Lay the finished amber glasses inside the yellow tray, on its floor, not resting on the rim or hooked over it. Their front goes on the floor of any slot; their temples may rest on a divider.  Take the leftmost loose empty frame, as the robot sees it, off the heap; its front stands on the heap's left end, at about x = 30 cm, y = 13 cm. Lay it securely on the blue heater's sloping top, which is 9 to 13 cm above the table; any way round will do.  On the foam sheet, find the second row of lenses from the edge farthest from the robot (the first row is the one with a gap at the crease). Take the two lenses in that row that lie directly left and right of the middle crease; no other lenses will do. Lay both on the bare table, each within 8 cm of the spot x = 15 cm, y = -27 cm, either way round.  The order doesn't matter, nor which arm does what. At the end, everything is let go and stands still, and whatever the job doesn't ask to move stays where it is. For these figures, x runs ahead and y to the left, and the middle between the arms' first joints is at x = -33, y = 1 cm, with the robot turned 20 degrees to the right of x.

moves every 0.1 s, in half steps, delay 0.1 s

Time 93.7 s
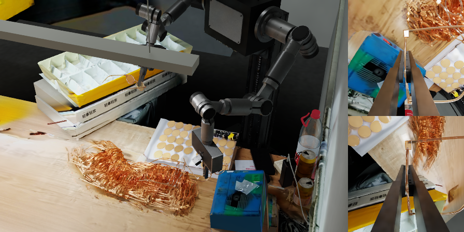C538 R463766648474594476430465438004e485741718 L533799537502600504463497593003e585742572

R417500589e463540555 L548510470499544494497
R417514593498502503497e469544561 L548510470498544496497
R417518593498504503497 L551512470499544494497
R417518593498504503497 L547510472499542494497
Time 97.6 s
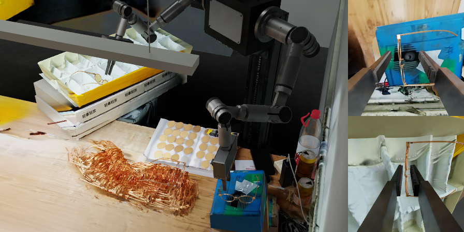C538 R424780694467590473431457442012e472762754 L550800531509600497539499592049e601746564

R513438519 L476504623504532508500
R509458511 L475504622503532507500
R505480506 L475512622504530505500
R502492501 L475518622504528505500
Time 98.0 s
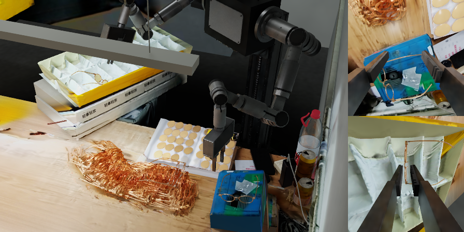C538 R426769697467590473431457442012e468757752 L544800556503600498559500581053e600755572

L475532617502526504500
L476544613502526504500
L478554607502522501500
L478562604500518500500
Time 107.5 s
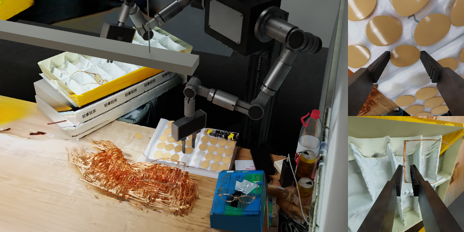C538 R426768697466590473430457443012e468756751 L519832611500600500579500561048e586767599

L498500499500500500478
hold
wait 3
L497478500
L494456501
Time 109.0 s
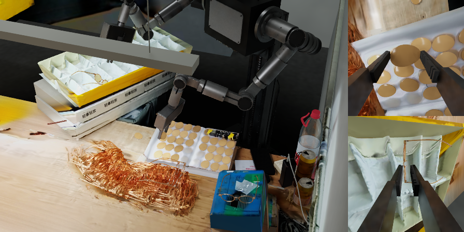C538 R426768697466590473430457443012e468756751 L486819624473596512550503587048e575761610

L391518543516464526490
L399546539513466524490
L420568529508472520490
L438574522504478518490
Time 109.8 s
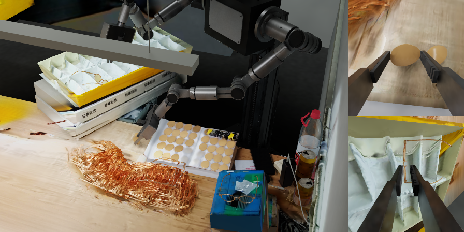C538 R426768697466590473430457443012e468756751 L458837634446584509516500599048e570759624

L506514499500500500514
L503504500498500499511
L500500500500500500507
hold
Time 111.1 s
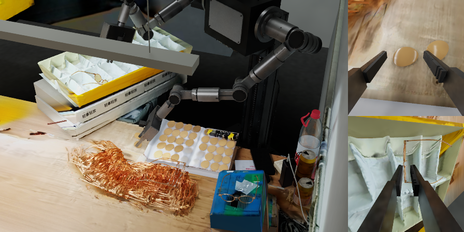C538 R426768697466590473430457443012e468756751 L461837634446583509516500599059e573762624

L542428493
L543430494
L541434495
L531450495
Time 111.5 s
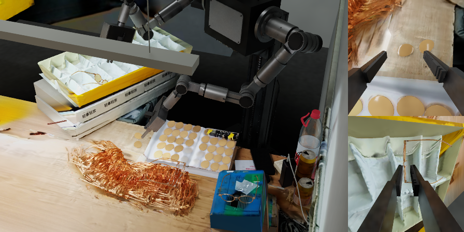C538 R426768697466590473430457443012e468756751 L469821633446584509516500599059e580769622

L520468497
L510486497
L503496500
hold
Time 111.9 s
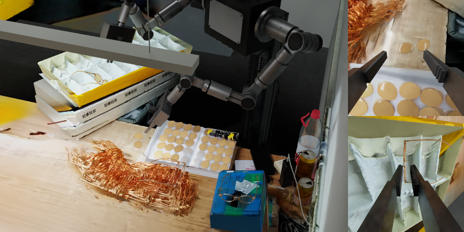C538 R426768697466590473430457443012e468756751 L472817632446584508516500599059e582770622

hold
hold
hold
hold
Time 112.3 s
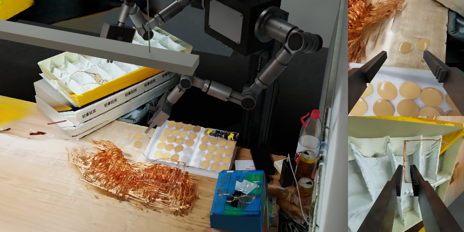C538 R426768697466590473430457443012e468756751 L472817632446584508516500599059e582770622

hold
hold
hold
hold
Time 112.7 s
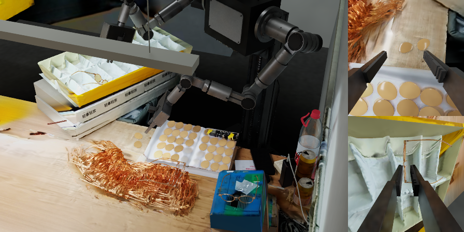C538 R426768697466590473430457443012e468756751 L472817632446584508516500599059e582770622

hold
hold
hold
hold
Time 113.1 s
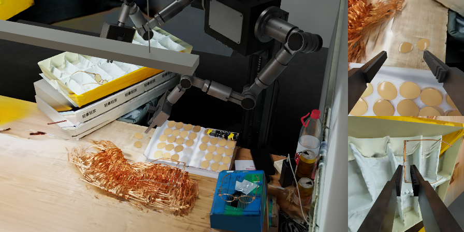C538 R426768697466590473430457443012e468756751 L472817632446584508516500599059e582770622

done
